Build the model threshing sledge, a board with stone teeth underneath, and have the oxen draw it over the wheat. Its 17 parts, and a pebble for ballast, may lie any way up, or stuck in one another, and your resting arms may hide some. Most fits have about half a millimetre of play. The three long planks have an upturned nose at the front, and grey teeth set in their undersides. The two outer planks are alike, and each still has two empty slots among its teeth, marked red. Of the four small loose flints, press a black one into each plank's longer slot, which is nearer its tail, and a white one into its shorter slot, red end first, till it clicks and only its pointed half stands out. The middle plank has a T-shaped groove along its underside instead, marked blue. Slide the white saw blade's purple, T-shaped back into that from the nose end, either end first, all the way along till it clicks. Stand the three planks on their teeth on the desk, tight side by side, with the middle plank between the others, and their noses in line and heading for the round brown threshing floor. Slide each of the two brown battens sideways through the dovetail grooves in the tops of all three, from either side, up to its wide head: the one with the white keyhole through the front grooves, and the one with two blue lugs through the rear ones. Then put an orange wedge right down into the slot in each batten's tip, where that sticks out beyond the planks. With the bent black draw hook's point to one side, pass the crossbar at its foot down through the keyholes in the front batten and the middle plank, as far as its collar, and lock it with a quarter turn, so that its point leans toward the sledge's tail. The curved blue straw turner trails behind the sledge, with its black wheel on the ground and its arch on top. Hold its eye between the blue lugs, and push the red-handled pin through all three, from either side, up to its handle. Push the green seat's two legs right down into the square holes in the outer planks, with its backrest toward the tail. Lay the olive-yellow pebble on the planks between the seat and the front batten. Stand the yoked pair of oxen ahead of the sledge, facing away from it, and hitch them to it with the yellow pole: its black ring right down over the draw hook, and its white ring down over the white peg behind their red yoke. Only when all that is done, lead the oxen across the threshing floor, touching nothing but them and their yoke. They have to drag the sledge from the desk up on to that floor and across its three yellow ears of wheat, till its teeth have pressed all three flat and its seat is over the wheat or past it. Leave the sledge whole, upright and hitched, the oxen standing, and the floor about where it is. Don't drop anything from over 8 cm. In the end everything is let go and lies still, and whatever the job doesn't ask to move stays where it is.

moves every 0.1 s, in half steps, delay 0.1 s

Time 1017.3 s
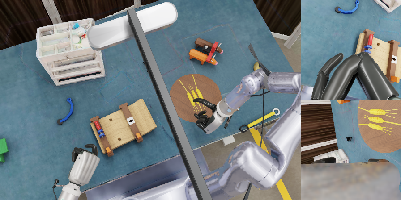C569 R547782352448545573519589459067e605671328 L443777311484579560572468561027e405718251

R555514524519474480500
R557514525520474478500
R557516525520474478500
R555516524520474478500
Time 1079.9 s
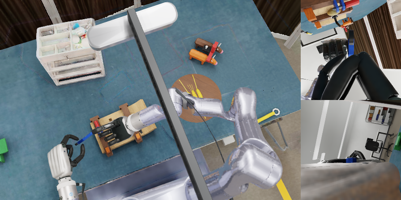C569 R452764323406467492466593515008e571732332 L442771316569520570438465571019e410726240

L505502504500500500491
L505502504500500500493
L502502501500500500494
hold
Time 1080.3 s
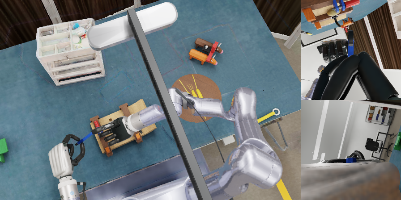C569 R452764323406467492466593515008e571732332 L442771317569520570438465571008e410726241

hold
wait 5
R500500500500500500514
R500500500500500500505
R502502501500500500514
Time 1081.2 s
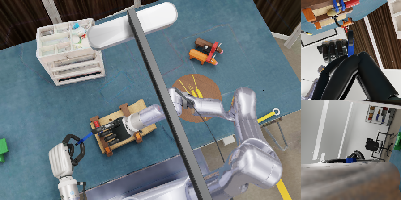C569 R452764323406467492466593515009e571732332 L442771317569520570438465571008e410727241

R504502500500500500513
R504502501500500500508
Re504492506
R518508503e518492503
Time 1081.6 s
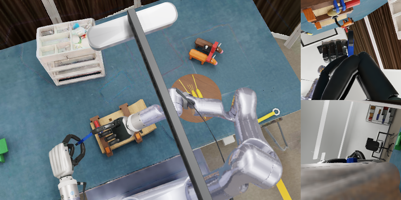C569 R453764323406467492466593515016e572732332 L442771317569520570438465571008e410727241

R531512504
R531514504
R517506500
R515506500
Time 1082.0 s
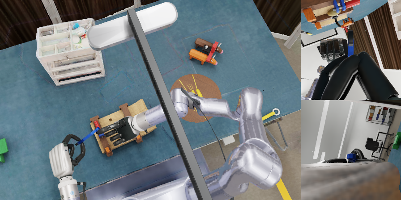C569 R457766323406467492466593515016e576731332 L442771317569520570438465571008e410727241

R516506502
R518508503
R516506502
R515506500
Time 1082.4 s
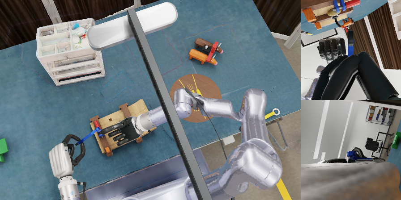C569 R461767323406467492466593515016e579731331 L442771317569520570438465571008e410727241

R514506501
R513504501
R508504501
hold
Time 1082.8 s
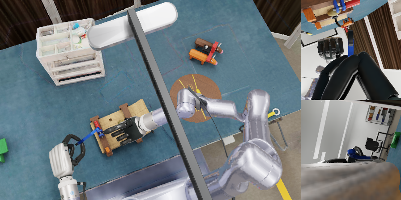C569 R463768324406467492466593515016e581731330 L442771317569520570438465571008e409726241

hold
hold
L485516505488510493496
L472532510477520488496
L466552510476520495496
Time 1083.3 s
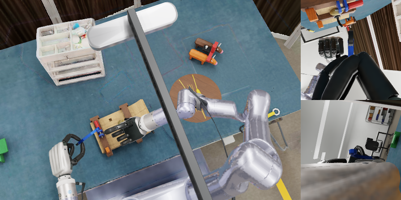C569 R463768324406467492466593515017e581731330 L440775318575521563442475577008e407722243

L473564509481516494496
L480572507481516494496
L485548505487510499496
R496484509511494500507 L483546506486512497496
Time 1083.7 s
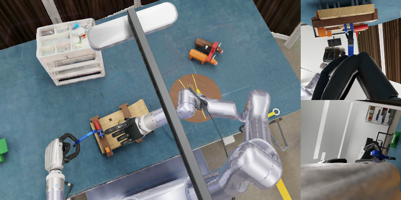C569 R463768324406467492466593515017e581730331 L436787319581525553449487585008e404716250

R493468519522488500507 L479558509482516491496
R492464520521488502505 L477556508482516497496
R491462522525486501507 L490528504491510501496
R490458526530484501507 L499508502
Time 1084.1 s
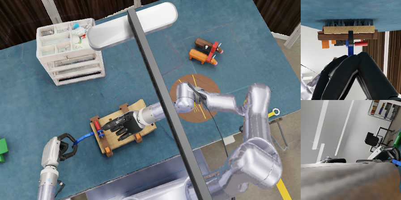C569 R462762327408469477464589526022e579725335 L432796321587525543456498590008e403714254

R491470522519490501505
R493476517515492500500
R494476515518490499500
R493470519519492501500
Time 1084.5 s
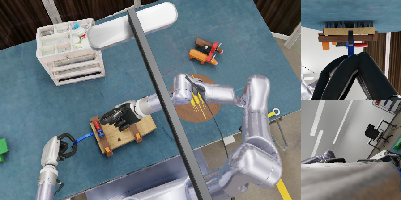C569 R460755331410473464460584537023e577719339 L432796321587526543456498590008e404714254

R495480513513494501500e493490506
R495484513513494501500e492494503
R496488511511494500500
R494488509511494500500
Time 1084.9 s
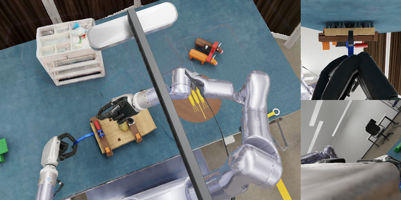C569 R459752333412476458458580542023e576716341 L432796321587526543457498590008e404714254

R496486511511496500500
R496486511511494500500
R496488511511494500500
R497492507
